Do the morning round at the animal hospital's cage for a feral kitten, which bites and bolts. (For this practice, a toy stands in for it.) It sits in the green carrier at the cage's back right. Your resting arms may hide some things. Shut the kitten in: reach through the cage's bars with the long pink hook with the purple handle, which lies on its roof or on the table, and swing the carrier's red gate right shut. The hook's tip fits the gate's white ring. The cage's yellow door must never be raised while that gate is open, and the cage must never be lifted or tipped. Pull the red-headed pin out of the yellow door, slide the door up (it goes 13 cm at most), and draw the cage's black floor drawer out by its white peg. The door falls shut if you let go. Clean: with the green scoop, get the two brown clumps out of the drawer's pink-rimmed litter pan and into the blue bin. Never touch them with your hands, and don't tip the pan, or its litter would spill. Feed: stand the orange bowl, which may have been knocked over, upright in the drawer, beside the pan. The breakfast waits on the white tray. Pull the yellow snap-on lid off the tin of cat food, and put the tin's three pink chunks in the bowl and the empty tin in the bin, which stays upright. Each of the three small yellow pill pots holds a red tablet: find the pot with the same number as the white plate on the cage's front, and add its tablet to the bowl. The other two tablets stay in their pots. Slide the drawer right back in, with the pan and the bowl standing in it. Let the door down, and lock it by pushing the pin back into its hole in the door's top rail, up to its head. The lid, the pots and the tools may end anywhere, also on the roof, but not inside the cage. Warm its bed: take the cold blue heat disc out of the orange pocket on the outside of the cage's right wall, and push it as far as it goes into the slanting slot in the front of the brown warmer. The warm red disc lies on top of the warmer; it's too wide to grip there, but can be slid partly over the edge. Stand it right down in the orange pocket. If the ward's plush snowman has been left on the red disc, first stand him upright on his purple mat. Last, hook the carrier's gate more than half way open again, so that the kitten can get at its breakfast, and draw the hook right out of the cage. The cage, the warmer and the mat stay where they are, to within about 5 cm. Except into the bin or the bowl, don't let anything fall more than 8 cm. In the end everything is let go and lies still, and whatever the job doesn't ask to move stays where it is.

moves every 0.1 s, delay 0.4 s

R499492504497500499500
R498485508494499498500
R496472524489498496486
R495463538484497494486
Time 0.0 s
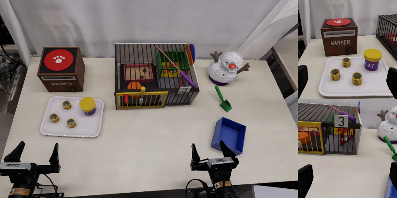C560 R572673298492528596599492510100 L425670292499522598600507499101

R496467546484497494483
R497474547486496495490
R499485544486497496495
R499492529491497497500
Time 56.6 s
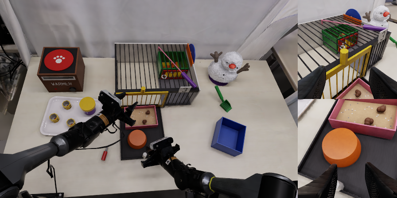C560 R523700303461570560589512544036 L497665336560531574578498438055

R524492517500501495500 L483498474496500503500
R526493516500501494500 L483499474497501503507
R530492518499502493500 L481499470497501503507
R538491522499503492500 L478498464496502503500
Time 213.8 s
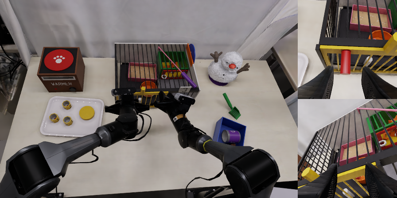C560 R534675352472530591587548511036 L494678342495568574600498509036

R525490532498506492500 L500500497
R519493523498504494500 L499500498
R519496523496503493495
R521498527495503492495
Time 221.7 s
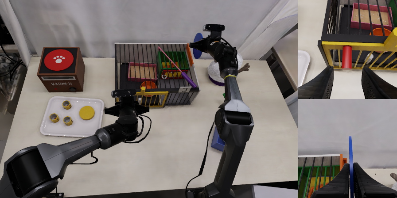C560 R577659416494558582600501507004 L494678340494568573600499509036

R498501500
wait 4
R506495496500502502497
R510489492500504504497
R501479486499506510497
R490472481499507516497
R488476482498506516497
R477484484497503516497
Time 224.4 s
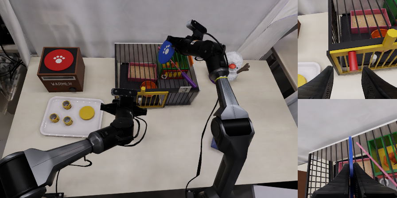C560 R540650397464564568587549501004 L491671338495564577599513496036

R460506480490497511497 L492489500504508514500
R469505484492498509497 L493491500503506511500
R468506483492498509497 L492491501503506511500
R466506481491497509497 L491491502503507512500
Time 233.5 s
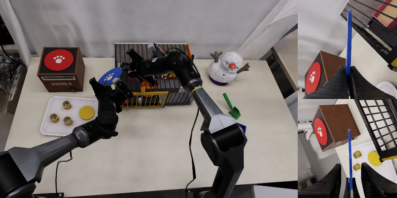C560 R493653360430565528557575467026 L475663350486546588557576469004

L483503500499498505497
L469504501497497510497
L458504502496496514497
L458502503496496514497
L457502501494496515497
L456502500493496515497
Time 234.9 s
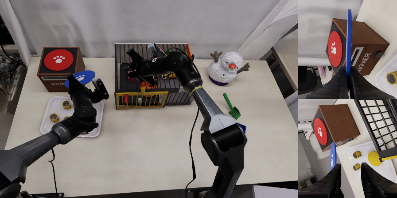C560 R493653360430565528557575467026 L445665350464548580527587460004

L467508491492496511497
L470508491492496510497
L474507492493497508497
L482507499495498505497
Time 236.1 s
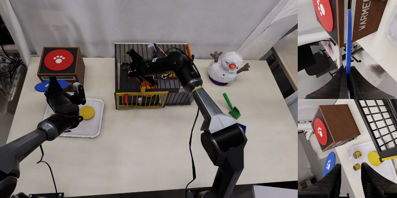C560 R493653360430565528557575467026 L421670346444549567505582443004

L501503505
L501502504
L501502504
L501502504
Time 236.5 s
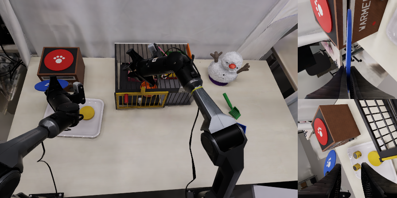C560 R493653360430565528557575467026 L420672347444549567504582443004

L501502503
L501501502
hold
hold
hold
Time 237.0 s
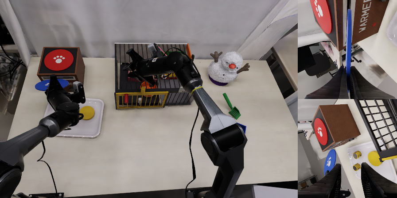C560 R493653360430565528557575467026 L420672348444549567504582443004

hold
L502501501499500501497
L504501503
L504501502
hold
L499502502
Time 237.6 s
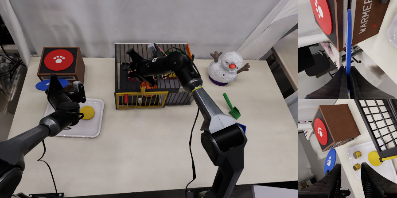C560 R493653360430565528557575467026 L420673349444549567505582443004

L498504505
L498506507
L499507508
L499508511
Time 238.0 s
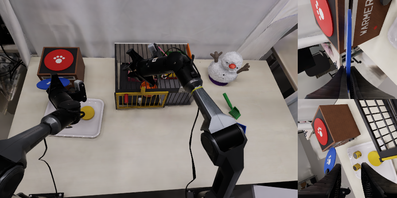C560 R493653360430565528557575467026 L421673350444549567505582443004

L500508513
L499511518
L499514522
L499516525
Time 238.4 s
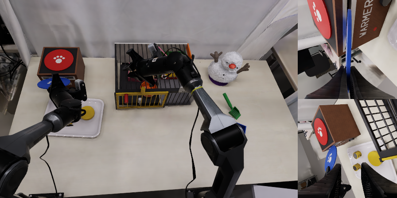C560 R493653360430565528557575467026 L421675352444550566504582442004

L499517526
L499516525
L499515524
L499512519
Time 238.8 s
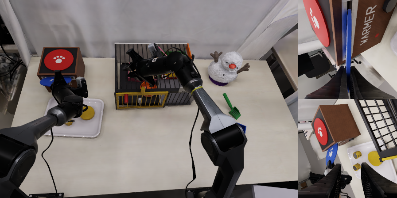C560 R493653360430565528557575467026 L420679358444550566504582442004

L500509514
L500504508500500500514
L500501503500500500514
L500500501500500500510
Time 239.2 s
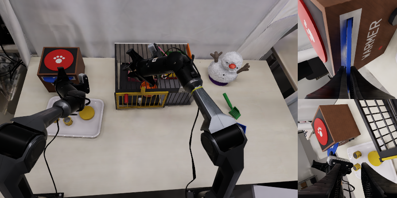C560 R493653360430565528557575467026 L419685366444550566504582442004

hold
hold
hold
L501495490
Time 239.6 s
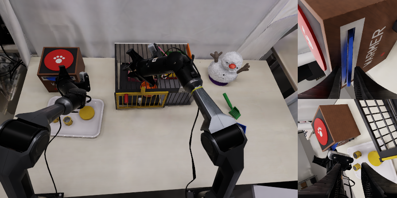C560 R493653360430565528557575467026 L419687369444550566505582443016

L503489482
L503484474
L503481471
L502487478
L501493487
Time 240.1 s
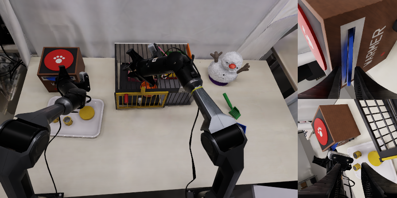C560 R493653360430565528557575467026 L419686369444550566505582442016

L501498493
L501499494
L501499494
L501499494
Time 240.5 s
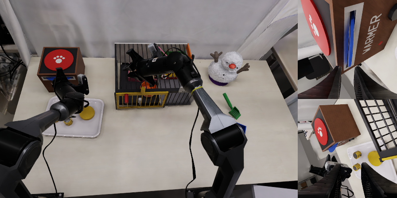C560 R493653360430565528557575467026 L420681362444550567505582443016

L500499496
L500500498
hold
hold
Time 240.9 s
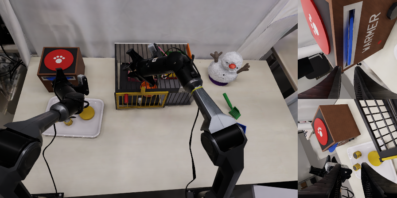C560 R493653360430565528557575467026 L420681362444550566505582443016

hold
L498498503498500498500
L495496507497498496500
L491491520494499491500
L487487532493500486500
L486489534493501486500
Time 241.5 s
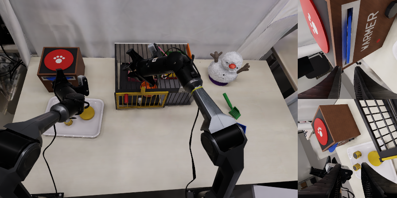C560 R493653360430565528557575467026 L420681361444550566505581442016

L482494534492503487493
L477497533493504487493
L473497535493505487500
L481498526496504490500
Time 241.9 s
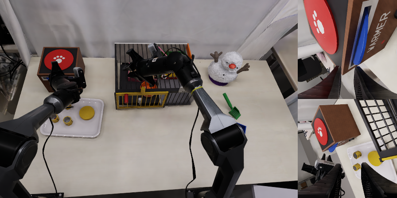C560 R493653360430565528557575467026 L417677366448559562513577438016

L480500526497506491500
L476502528498508490500
L470502533498510489500
L476502526500507492500
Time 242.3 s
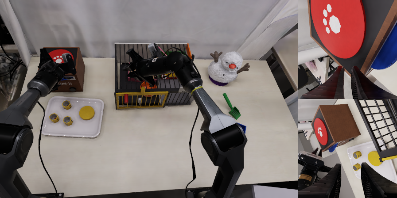C560 R493653360430565528557575467026 L408675375457570557522569431009

L478506527501509493491
L478512529502511493491
L479513529502512494500
L485515520502508496500
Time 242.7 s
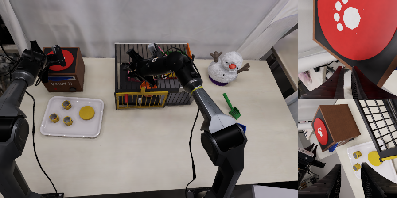C560 R493653360430565528557575467026 L400675383470577556525563427009

L494516513503504498500
L499513508503501499500
L500511507503500500500
L500508506
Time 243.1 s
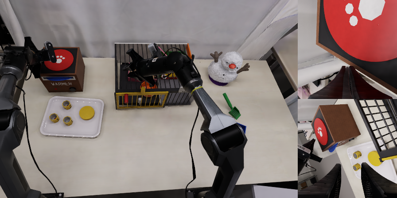C560 R493653360430565528557575467026 L394679390482579559521561424000

L500507505
L504507504
L507508504
L510508504
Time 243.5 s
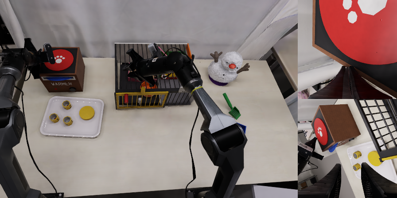C560 R493653360430565528557575467026 L393682391484578560519562424000

L512508503
L515508503
L517508502
L520508502
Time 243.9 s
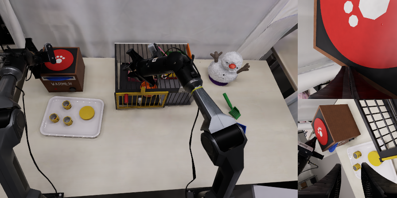C560 R493653360430565528557575467026 L395682392484578561519563425000

L522508502
L523508502
L523508501
L522508501
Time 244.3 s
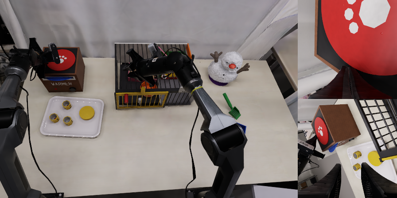C560 R493653360430565528557575467026 L399682393483577561519564425000

L520508501
L517508500
L514508500
L509508500
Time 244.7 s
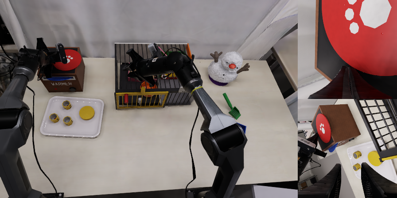C560 R493653360430565528557575467026 L405682394484577562519564426000

L505508500
L499497500
L494485499
L495464500
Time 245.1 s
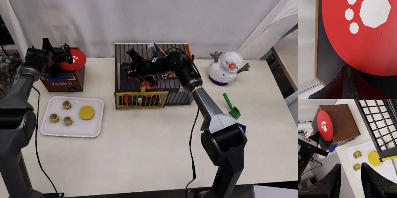C560 R493653360430565528557575467026 L410682394484577562519564426000

L496445502
L510450510506503497514
L523465515508507496506
L529482518509509496500
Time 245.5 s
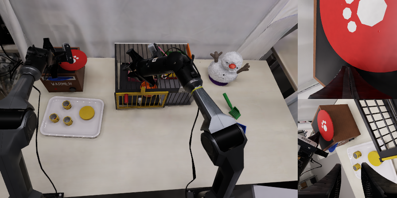C560 R493653360430565528557575467026 L411681393484579560519562424000

L536496520510510495500
L540505523512510495500
L541510524513510494500
L528510518509506496500
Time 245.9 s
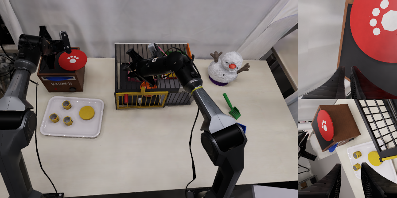C560 R493653360430565528557575467026 L414667395488576563518564426005

L528509516510505495506
L532509516513505495506
L537509518515506494500
L542509516518506493500
